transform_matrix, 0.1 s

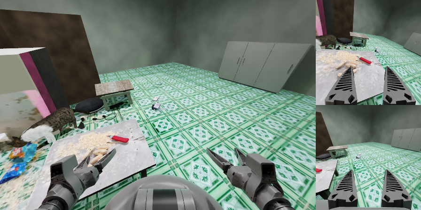R 343 -271 239, 93 0 -37, 0 -100 0, 119. L 339 293 211, 89 1 -45, 13 -96 24, 119. Base. Camera 37 26 689, 84 0 -54, 0 -100 0
right matrix: 0.367 0.000 0.930 0.343 0.002 -1.000 -0.001 -0.271 0.930 0.002 -0.367 0.239; gripper: 0.119
left matrix: 0.427 0.131 0.895 0.339 0.276 -0.961 0.009 0.293 0.861 0.243 -0.446 0.211; gripper: 0.119
base: 0.000 0.000 0.000

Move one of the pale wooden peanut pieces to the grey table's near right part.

left matrix: 0.546 0.091 0.833 0.347 0.215 -0.976 -0.035 0.311 0.810 0.198 -0.553 0.193
